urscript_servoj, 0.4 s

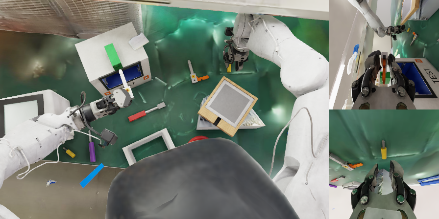R joints 8 -54 -55 -47 56 18 60, 455 -412 54, -15 6 -99, -41 -91 0, 31. L joints -15 -60 61 -85 69 56 48, 406 36 270, 3 -100 -1, -4 1 -100, 19. Camera 179 -8 1038, 19 -7 -98, -34 -94 0
servoj([0.1399, -0.9496, -0.9528, -0.8128, 0.9738, 0.3098, 1.0507]) # right
rq_move(189) # right
servoj([-0.2589, -1.0427, 1.0578, -1.4814, 1.2068, 0.9748, 0.8383]) # left
rq_move(215) # left

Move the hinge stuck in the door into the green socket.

rq_move(188) # right
servoj([-0.1719, -0.9933, 0.9123, -1.4085, 1.3267, 0.9286, 0.8494]) # left
rq_move(255) # left
